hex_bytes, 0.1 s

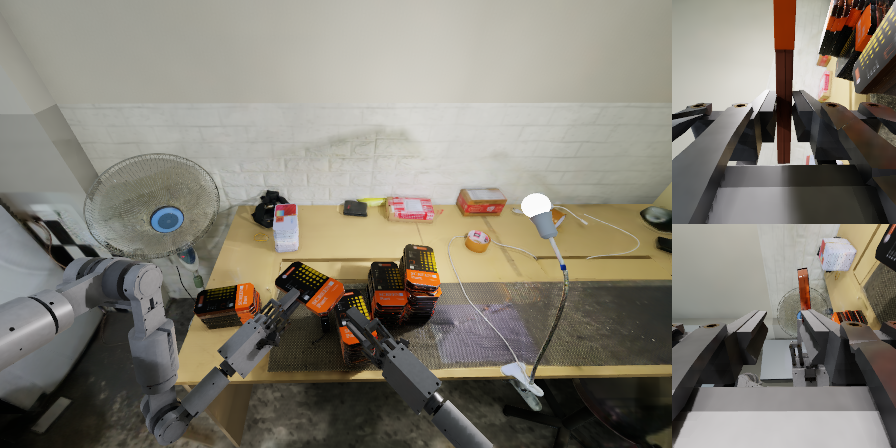R 39 577 346, -63 -1 77, 0 100 1, 33. L -105 629 439, 61 -11 78, 18 98 0, 14. Base. Camera 920, 0 65 76, 100 0 0

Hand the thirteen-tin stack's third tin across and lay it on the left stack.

8008008008008008008AE6BA86A7DD8386A3810FFF800800800
